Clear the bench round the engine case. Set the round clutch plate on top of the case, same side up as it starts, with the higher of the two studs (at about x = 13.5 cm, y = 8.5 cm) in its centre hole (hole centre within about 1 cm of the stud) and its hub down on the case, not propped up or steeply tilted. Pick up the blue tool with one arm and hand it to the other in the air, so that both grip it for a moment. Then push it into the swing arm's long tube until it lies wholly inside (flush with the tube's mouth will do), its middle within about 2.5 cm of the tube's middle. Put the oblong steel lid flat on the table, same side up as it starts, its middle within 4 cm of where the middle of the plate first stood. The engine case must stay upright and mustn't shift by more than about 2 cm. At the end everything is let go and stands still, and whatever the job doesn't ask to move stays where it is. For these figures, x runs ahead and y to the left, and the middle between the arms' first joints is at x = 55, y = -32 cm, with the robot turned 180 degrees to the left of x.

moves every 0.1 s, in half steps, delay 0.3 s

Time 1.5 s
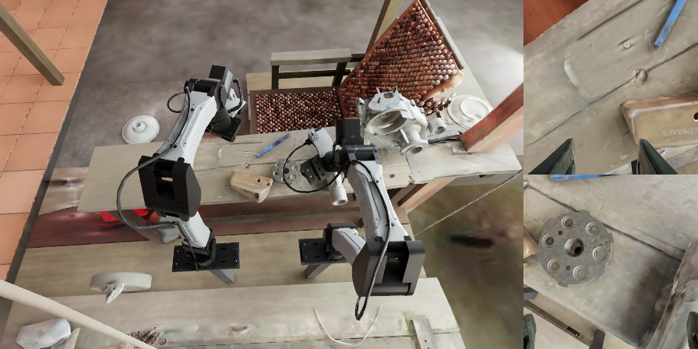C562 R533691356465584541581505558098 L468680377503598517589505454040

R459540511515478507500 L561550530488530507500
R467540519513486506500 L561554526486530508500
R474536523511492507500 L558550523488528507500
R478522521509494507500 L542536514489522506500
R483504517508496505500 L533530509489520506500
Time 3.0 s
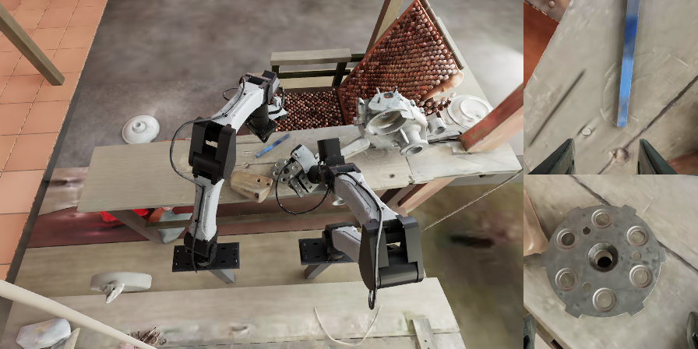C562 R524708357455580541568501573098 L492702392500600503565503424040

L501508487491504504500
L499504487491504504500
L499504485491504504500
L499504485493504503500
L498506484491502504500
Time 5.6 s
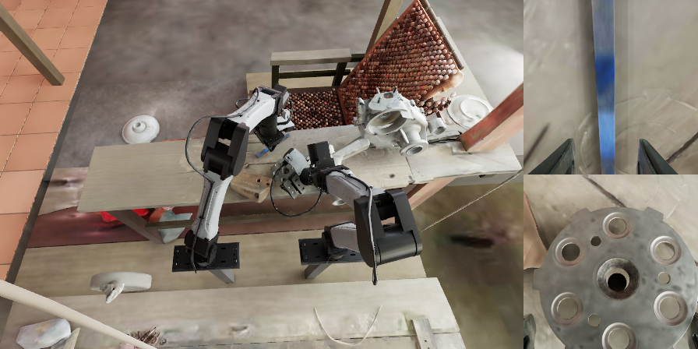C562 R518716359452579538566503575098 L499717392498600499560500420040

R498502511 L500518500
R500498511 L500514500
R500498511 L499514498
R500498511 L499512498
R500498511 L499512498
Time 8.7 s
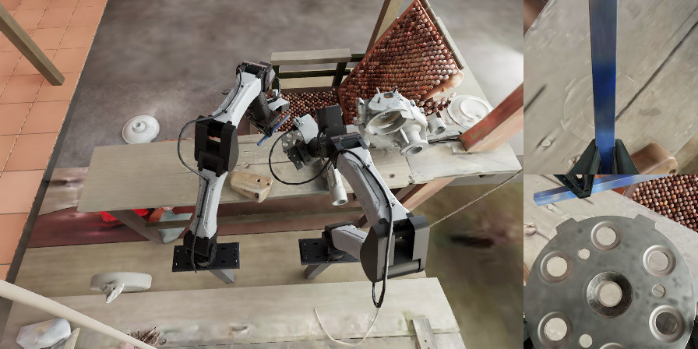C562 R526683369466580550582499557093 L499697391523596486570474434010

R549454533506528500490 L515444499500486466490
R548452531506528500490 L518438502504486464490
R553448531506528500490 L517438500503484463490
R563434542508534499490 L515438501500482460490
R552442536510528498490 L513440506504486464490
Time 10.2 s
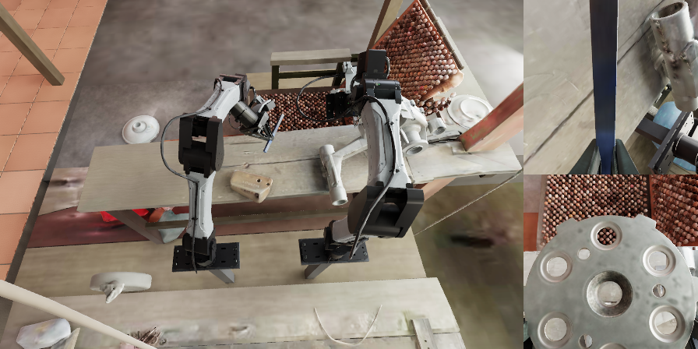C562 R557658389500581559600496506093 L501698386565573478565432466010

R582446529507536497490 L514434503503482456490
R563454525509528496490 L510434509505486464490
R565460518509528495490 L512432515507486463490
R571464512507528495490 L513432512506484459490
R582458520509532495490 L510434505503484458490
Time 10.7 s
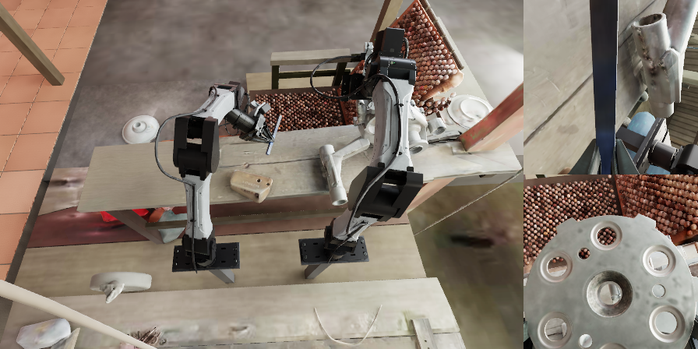C562 R569651395512580559599494488093 L502698384576562480558422477010

R573464517509528495490 L508432510505486462490
R564474512509524495490 L509430514507486461490
R556480507507520495490 L509428514507486461490
R554478507509520496490 L508430510507486461490
R551476511509518495490 L507428512509488462490
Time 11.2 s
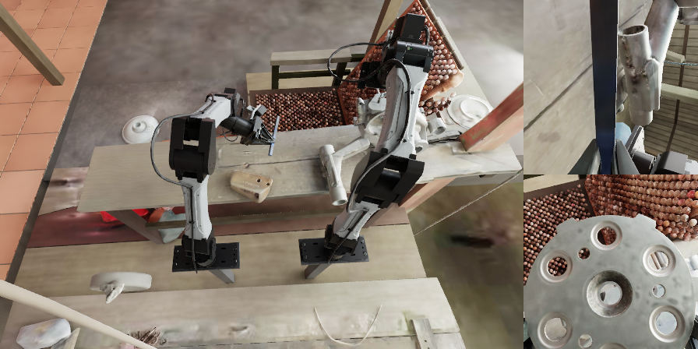C562 R582648399522579557596493473093 L503698383585551484549414487010

R540476508511516494490 L506430515511490468490
R528482506511512494490 L506428515511490468490
R520488503511508496490 L503430514511490466490
R520494503509508496490 L502430510510490464490
R520498503511506496490 L502430512510490464490
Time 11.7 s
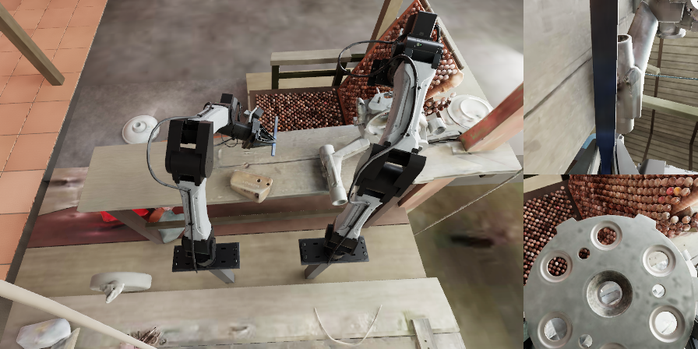C562 R589648400526580554594493466093 L504697383591540490540409496010

R519490504513506495490 L503428514512492465490
R515482505515504494490 L503424514510488458490
R511478502512504493490 L503422514507484450490
R510478498511504494490 L501420513511488457490
R507478497509504495490 L502412521521494466490
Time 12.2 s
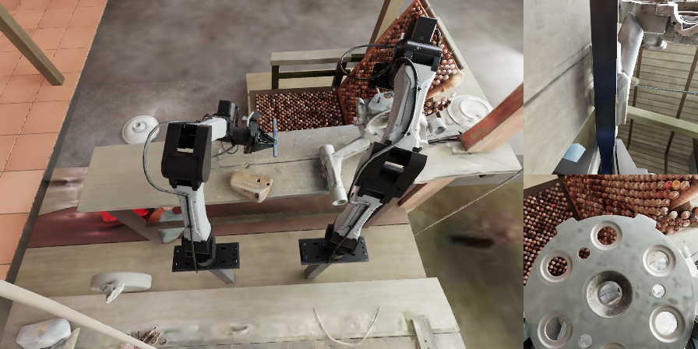C562 R591651400526580553593493464093 L505698381595531495532405505010

R507478497509504495490 L499410520527500475490
R507478497509504495490 L498416516529504480490
R507480497509504495490 L497426510527506486490
R507480497509504495490 L495436504525506488490
R506480498507502497490 L494444502522506491490
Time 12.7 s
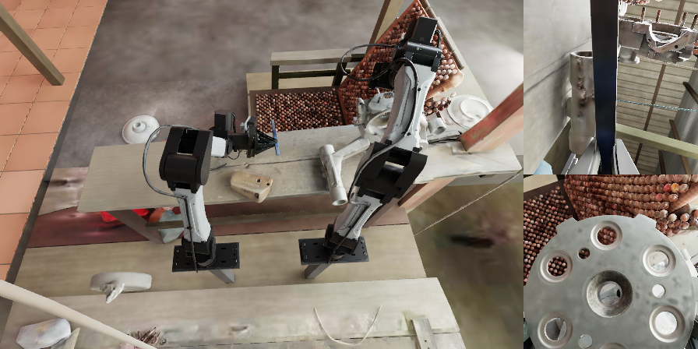C562 R592651400527580554593493464093 L506697382599516505515402515010

R505482502507502497490 L494452500521506494490
R501488504 L496466501518504495490
R500494504 L499482503512502498490
L501494504508500499490
L502498506
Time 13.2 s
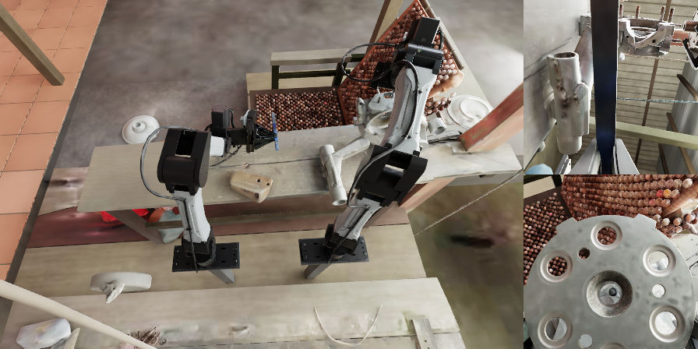C562 R593650399529578556592492463093 L506690383599511504511401508010

L500500504
L501502504
L501502504
L501502504
L501502504
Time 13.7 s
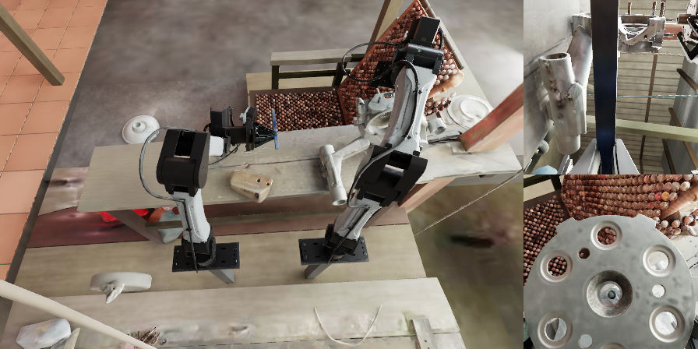C562 R593649400530577556592492462093 L505688383599509504509400502010

L501502504
L501502504
L501504502
L501504502
L501504502
L501504502
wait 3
R501506497
R503510497
R501516497
R501524497
R501528497
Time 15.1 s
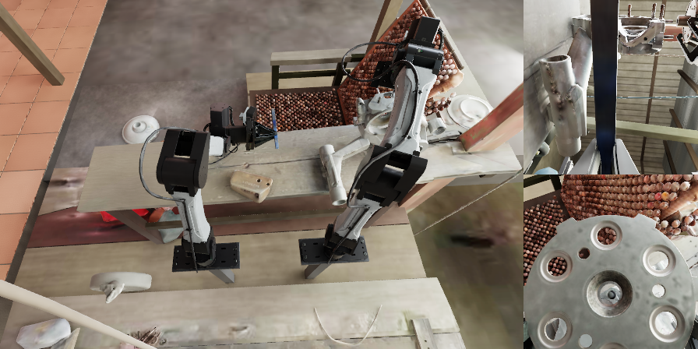C562 R593649400530577557592492462093 L505688383599510504510400502010

R502530499
R502528499
R502524499
R502524499
R504524499
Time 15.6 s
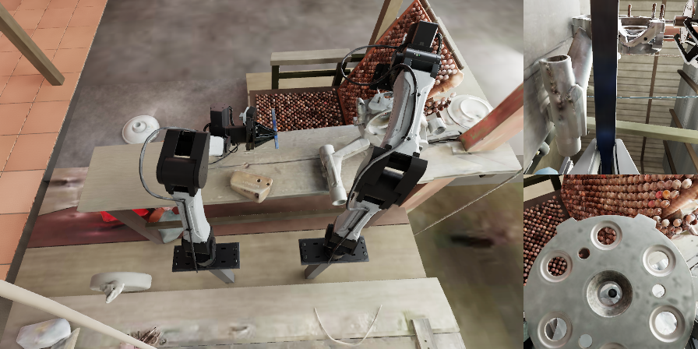C562 R593651399530577557592492462093 L505688383599510504510400502010

R504524499
R504526499
R502526499
R499526498
R501526497
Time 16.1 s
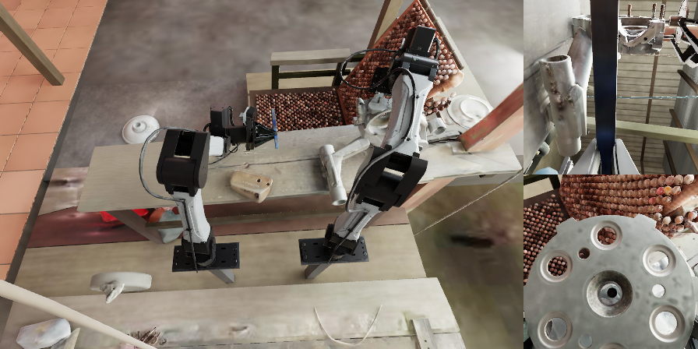C562 R593654399530576557592492462093 L505688383599510504510400502010

R501526497
R501524497
R499520498
R499514498
R499516498
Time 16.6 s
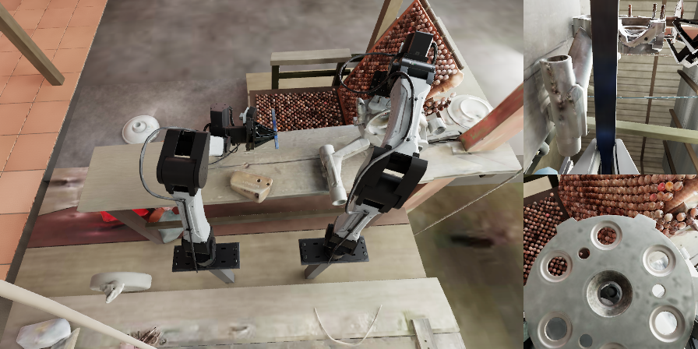C562 R594657399530576557592492461093 L505688383599510504510401503010

R499514498
R499516496
R499514496
R499514496
R499514496
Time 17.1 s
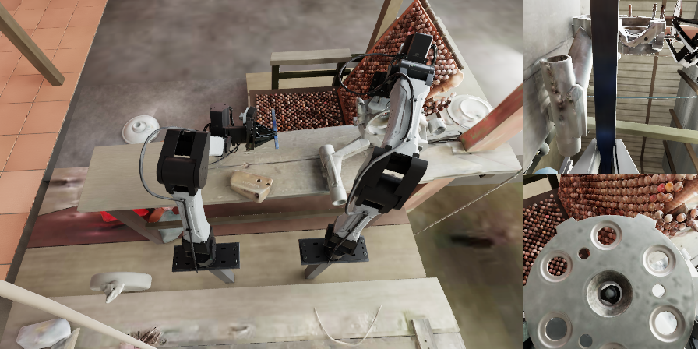C562 R594657400531576558592492461093 L505688383599510504510401503010

R499514496
R499514496
R499514496
R499512496
R499512496
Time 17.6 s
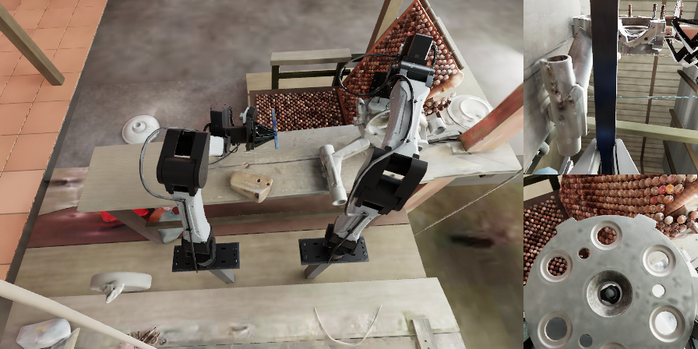C562 R594657399531575558592492462093 L505688383599510504510401503010

R499512496
R499512496
R499512496
R499512496
R499512496
R499512496
R500500500500500500490
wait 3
R500500500500500500514
R500500500500500500506
R500500500500500500506
R501496502
R501492504
R501492504
R490468485
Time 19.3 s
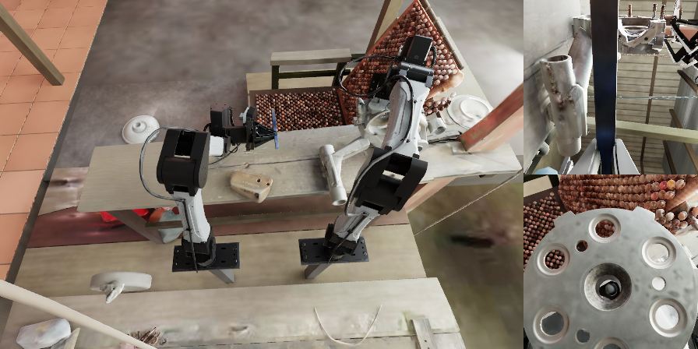C562 R594658399530576557592492462098 L505688383599510504510401503010

R481444467
R460424451
R446404443504498499500
R424424452501496502500
R410456466495492504500
R403492477488492507500
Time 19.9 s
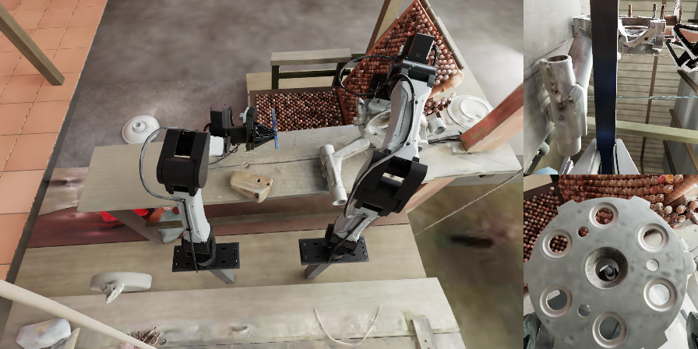C562 R592655395530577556592492462098 L505688383599510504510401503010

R435502482489498504500
R441498486491500504500
R436496490491500504500
R418496493491496504500
R438500496493498503500
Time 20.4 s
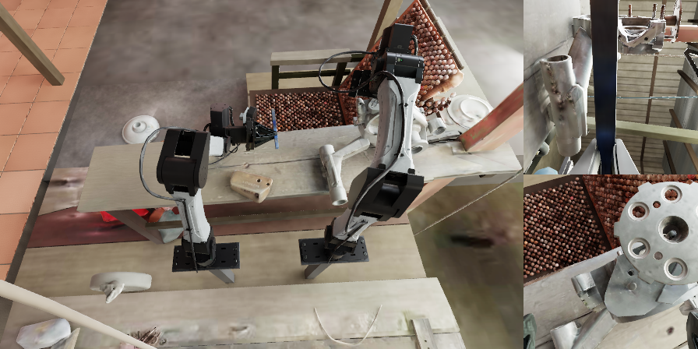C562 R575649391523580555595493470098 L505688383599510504510401503010

R444510498489500504460
R441514501487500505460
R425516505487496505463
R441512503491498504484
R444514504489498504491
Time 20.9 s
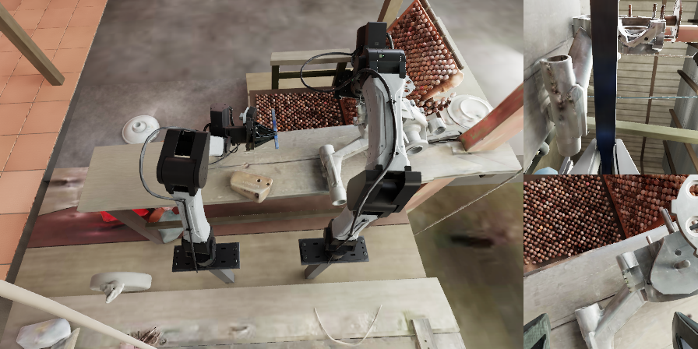C562 R562649390518584552597494475069 L505688383599510504510401503010

R442516509489498504500
R424522514487494505500
R441520508489496504500
R443522509487496505500
R440522512488496507500
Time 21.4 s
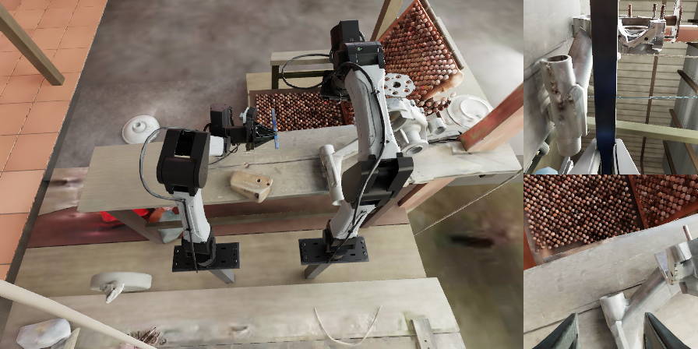C562 R548653393512588546598496481043 L505688383599510504510401503010

R424526518486492508500
R436526512488492507500
R438528511488492507500
R436526512486492508500
R421528517486490508500
